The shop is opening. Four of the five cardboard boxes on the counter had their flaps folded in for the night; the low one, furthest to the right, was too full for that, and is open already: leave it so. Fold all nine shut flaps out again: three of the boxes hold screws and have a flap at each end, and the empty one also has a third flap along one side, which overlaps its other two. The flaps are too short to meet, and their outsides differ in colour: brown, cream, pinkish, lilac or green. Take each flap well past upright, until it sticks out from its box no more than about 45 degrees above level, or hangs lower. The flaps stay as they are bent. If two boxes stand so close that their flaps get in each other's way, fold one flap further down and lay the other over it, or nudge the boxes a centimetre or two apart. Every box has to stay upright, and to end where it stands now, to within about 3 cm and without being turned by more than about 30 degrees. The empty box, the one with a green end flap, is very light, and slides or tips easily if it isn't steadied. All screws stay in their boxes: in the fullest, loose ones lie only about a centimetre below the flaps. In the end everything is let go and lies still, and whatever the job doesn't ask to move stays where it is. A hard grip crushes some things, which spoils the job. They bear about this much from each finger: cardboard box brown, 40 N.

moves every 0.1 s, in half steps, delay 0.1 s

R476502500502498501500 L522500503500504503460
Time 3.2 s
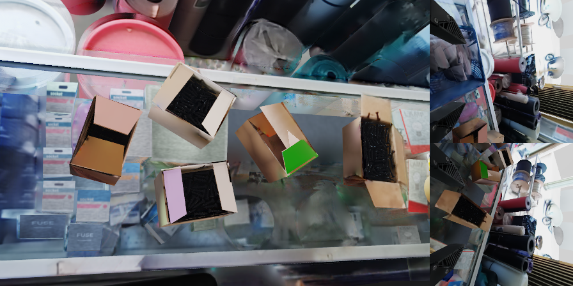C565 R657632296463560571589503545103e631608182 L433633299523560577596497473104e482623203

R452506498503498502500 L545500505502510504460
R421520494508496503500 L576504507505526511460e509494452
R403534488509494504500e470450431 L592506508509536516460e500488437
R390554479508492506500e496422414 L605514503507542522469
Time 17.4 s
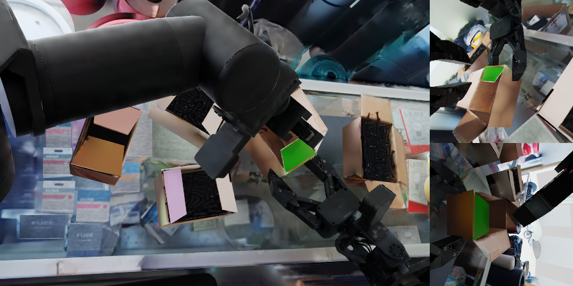C565 R591679310450542576584500555075e641608189 L591652314572569508450544575036e475582276

hold
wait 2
L504514498500502500500
L506528495
L504544491
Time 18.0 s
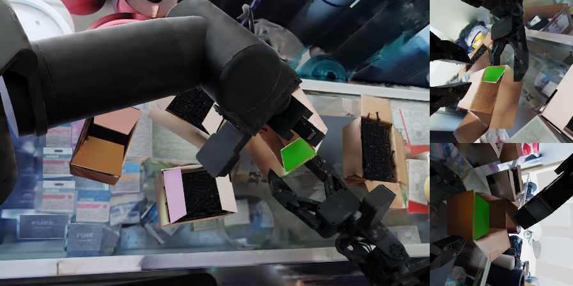C565 R591679310450542576584500555075e641608189 L592653315573568508450544575036e476583276

L505550486
L505550482
L508550479
L510542475
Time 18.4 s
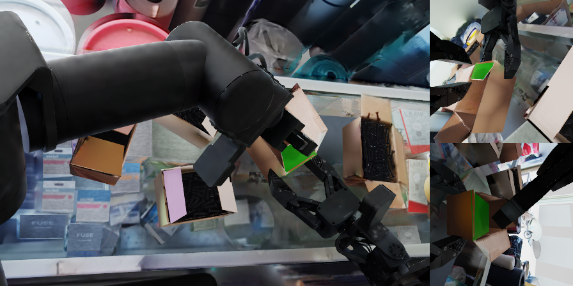C565 R591679310450542576584500555075e641608189 L593662312572568508450544575036e478587275

L511534474
L507510483
L504494488
L506476485
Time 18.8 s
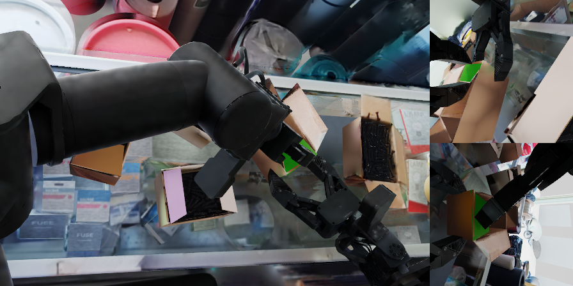C565 R591679310450542576584500555075e641608189 L595665310572569509450543575036e479589274

L509464480
L520458465
L528458453
L521474466495502497500
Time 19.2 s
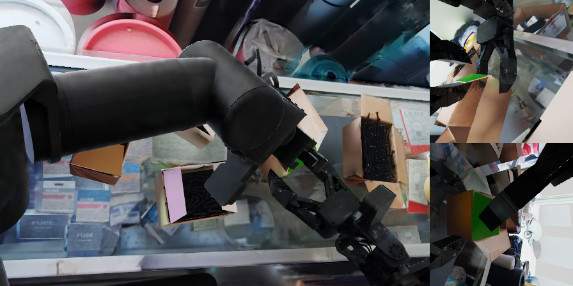C565 R591679310450542576584500555075e641607189 L597659305572569508450544575036e478588274

L517488475490502493500
L511502481482502490500
L511506481478500487500
L505514489476498486500
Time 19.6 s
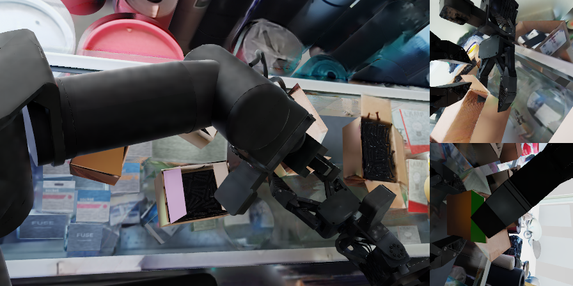C565 R591679310450542576584500555075e641607189 L601656300576564501454554571036e479589274

L504516491474500484500
L500516497474500484500
L498514499476500486500
L489494505485498494500
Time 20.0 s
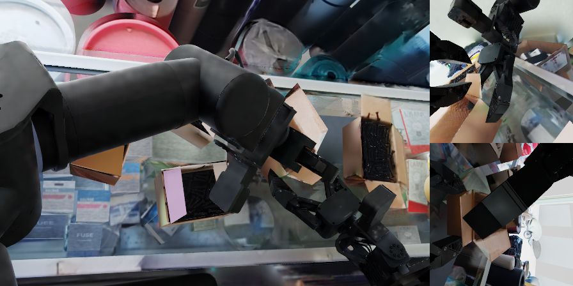C565 R591679310450542576584500555075e641607189 L602657299584553489462571559036e480591273

L480472508494498501500
L456452528495496507500
L435448545495494511500
L416454561495492514500
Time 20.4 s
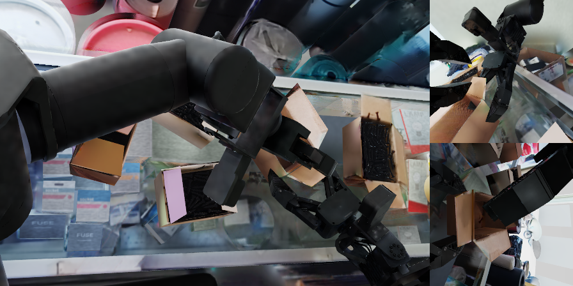C565 R591679310450542576584500555075e641607189 L595650301583554487459575552036e476588274

L404464564492490514500
L396480571492488514500e467466506
L395490570492488514500e475468504
L397500567492488514500
